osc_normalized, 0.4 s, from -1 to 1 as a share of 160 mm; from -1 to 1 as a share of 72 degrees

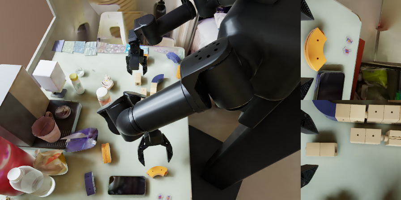R 454 -62 75, -1 -1 -100, 85 53 -1, 61. L 92 321 47, -47 53 -70, 75 66 -1, 103. Camera -10 539 986, 28 -45 -85, -85 -53 0

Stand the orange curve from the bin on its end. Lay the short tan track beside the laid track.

[0.000, -0.003, -0.239, 0.000, 0.000, 0.000, -0.21, -0.071, 0.115, -0.187, 0.004, -0.008, -0.004, -0.99]
